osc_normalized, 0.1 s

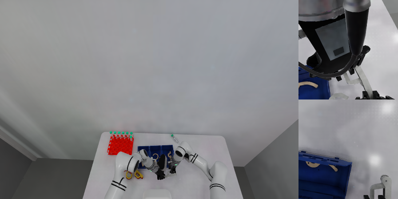R 351 -109 116, -3 13 -99, -98 -22 0, 20. L 314 -56 101, -9 -45 -89, -98 20 0, 12. Camera -58 28 1317, 68 1 -73, -1 -100 -2

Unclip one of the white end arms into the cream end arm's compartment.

[-0.002, 0.004, -0.033, 0.000, 0.000, 0.000, 0.41, 0.000, 0.000, 0.000, 0.000, 0.000, 0.000, 1.00]
